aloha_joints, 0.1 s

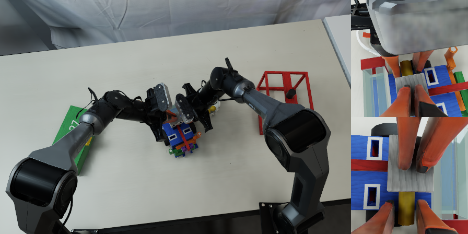R joints 21 116 -77 36 55 -108, 335 -53 76, -7 47 -88, 95 30 9, 14. L joints -17 110 -68 -60 46 100, 323 -7 118, 7 -69 -72, -99 -10 1, 0. Camera 9 -5 867, 39 -1 -92, -12 -99 -4
[-0.305, 1.915, -1.193, -1.052, 0.803, 1.749, 0.00, 0.375, 2.030, -1.338, 0.629, 0.960, -1.887, 0.15]

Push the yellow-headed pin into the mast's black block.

[-0.312, 1.933, -1.182, -1.030, 0.792, 1.743, 0.00, 0.389, 2.030, -1.337, 0.640, 0.959, -1.882, 0.00]
